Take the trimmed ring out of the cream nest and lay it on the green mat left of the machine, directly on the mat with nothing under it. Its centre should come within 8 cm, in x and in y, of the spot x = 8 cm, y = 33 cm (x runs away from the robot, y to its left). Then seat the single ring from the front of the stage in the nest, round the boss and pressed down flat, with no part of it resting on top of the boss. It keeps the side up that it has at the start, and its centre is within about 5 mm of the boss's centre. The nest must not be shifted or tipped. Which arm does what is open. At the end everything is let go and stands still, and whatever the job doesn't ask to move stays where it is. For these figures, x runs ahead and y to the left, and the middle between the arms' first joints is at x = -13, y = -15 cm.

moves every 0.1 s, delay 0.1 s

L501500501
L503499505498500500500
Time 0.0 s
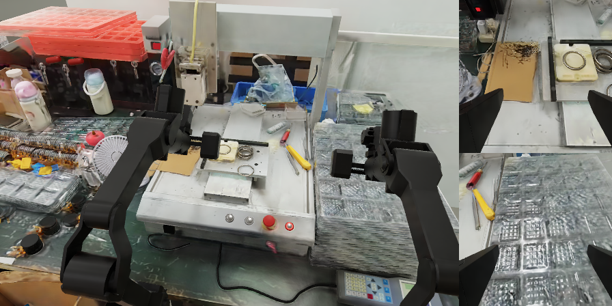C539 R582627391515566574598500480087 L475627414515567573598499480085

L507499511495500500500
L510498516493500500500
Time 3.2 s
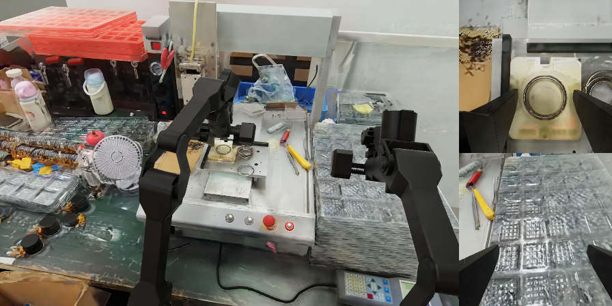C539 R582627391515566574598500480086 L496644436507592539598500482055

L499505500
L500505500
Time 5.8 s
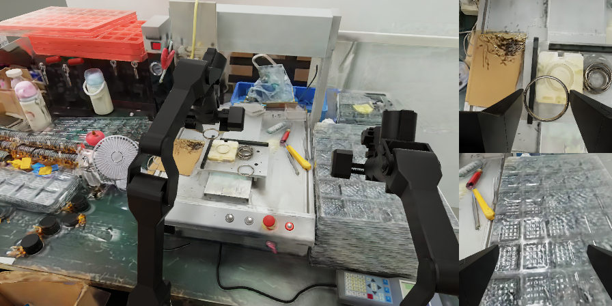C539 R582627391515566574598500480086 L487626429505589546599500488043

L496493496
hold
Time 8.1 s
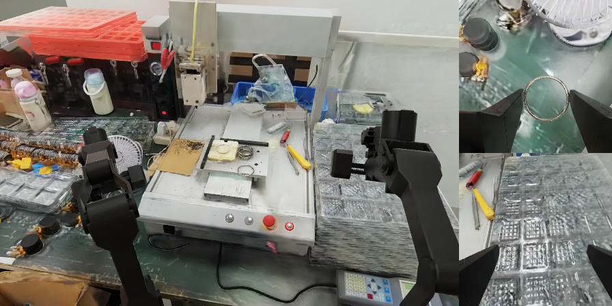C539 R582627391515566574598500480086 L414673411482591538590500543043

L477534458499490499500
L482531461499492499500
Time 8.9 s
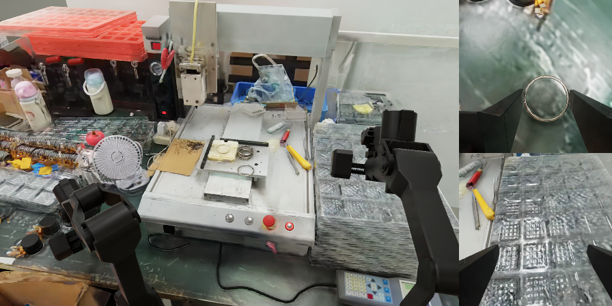C539 R582627391515566574598500480086 L404691388476591533581499559043

hold
hold
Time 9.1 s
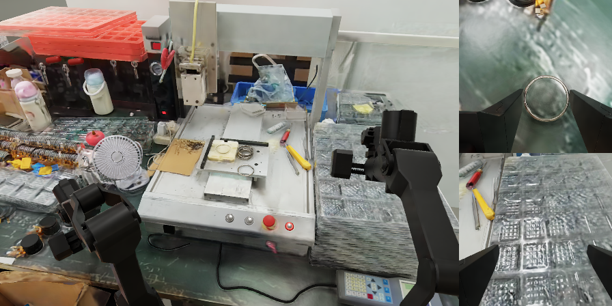C539 R582627391515566574598500480086 L404691388476591533581499559043

L501501499
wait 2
L499501500
L499502500
L501504499
L500505500
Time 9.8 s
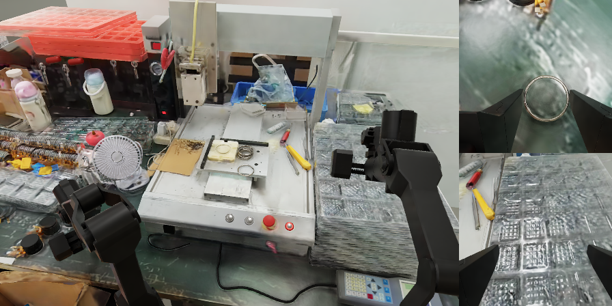C539 R582627391515566574598500480086 L404691387476591533581499559043

L499505500
L500505500
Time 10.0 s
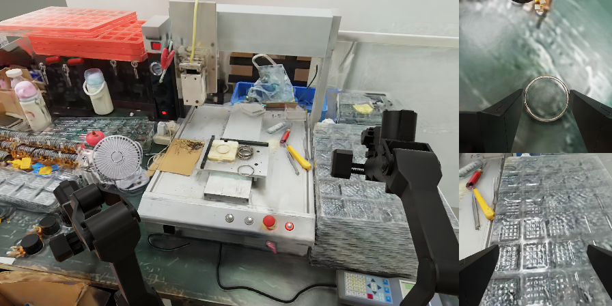C539 R582627391515566574598500480086 L404692387476591533581499559043

L500505500
L500505500
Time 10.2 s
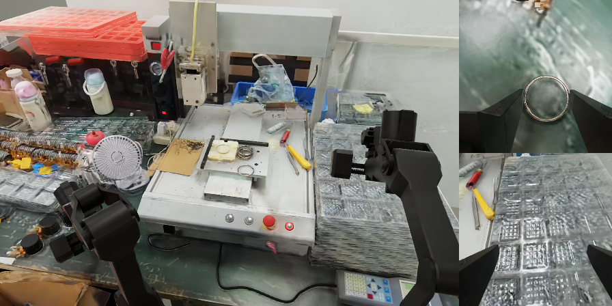C539 R582627391515566574598500480086 L404693387476591533581499559043

L500505500
L500505500
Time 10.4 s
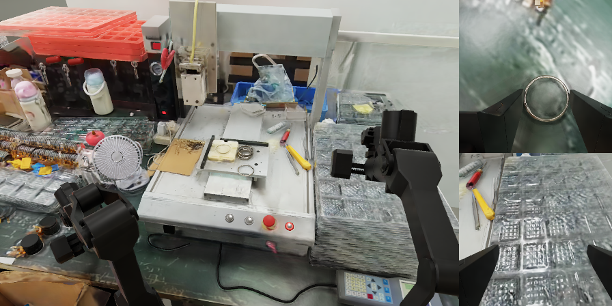C539 R582627391515566574598500480086 L404694387476591533581499559043

L499505499
L500505499
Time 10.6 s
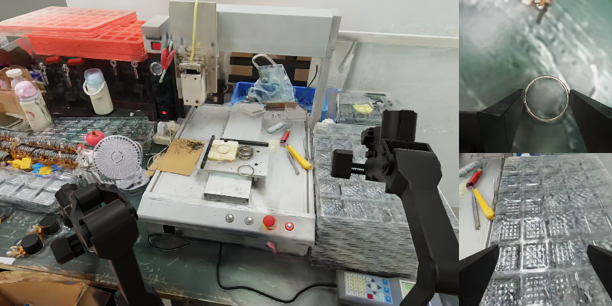C539 R582627391515566574598500480086 L404695388476591534581499559043

L500500500
L500500500
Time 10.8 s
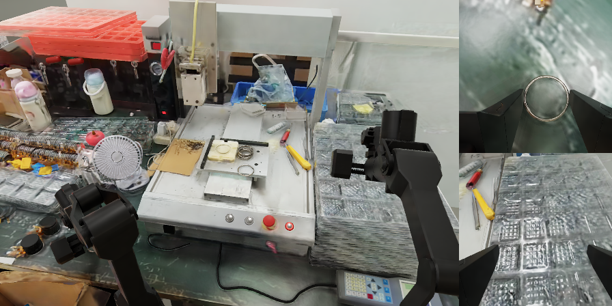C539 R582627391515566574598500480086 L404695388476591534581499559043

L499500500
hold
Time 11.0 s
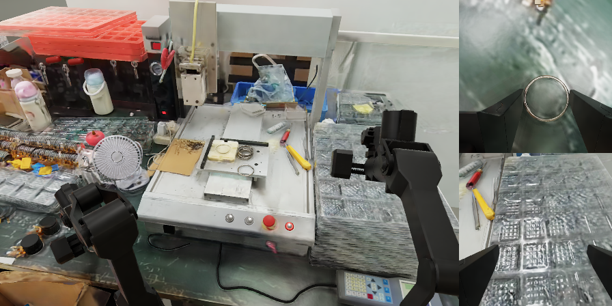C539 R582627391515566574598500480086 L404695388476591533581499559043

L500500500501500501514
L500499500501500501513
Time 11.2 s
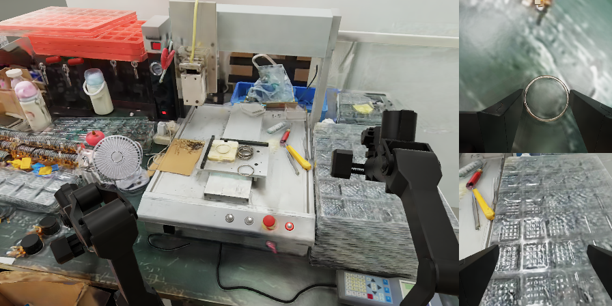C539 R582627391515566574598500480086 L404695388476591534581499559045

L500499499500500500508
hold
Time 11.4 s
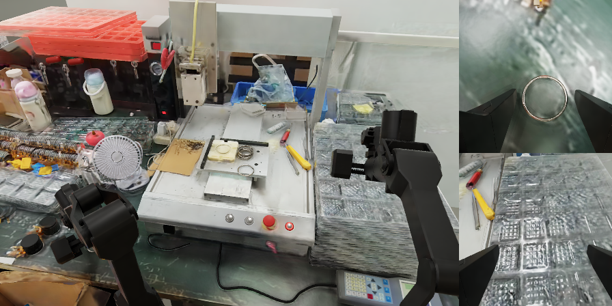C539 R582627391515566574598500480086 L404695388476591534581499559056

hold
hold
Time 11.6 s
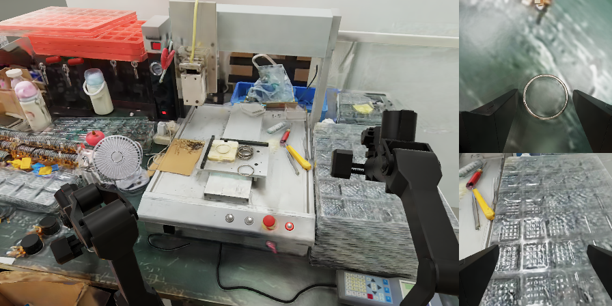C539 R582627391515566574598500480086 L404694387477591534581499559054

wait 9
L500493500
L499486500
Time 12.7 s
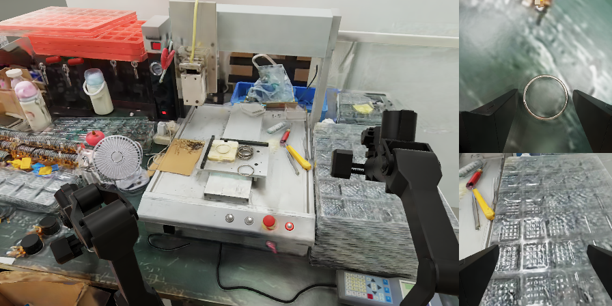C539 R582627391515566574598500480086 L404694387476591534581499559054

L499471501500501500500
L500459501500504500500
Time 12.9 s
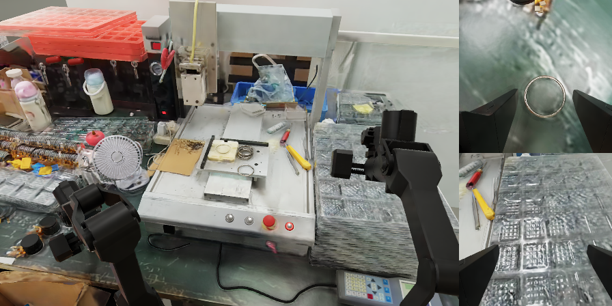C539 R582627391515566574598500480086 L404689388476591534581499559054

L505449504500505500500
L511446507500506500500
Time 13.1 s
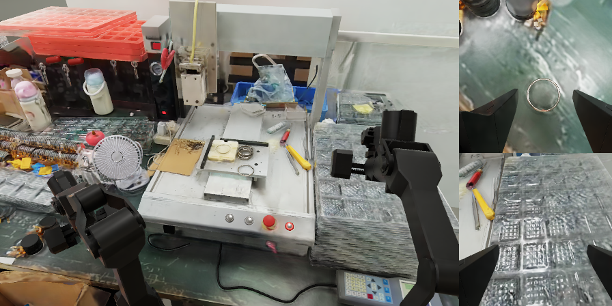C539 R582627391515566574598500480086 L404682388477591534583499556054

L519446512500506500500
L524449515500506500500
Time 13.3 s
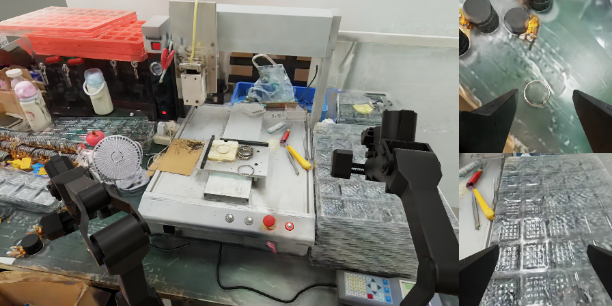C539 R582627391515566574598500480086 L406671390479591535585499553054

L528450517500506500500
L529451518500506500500
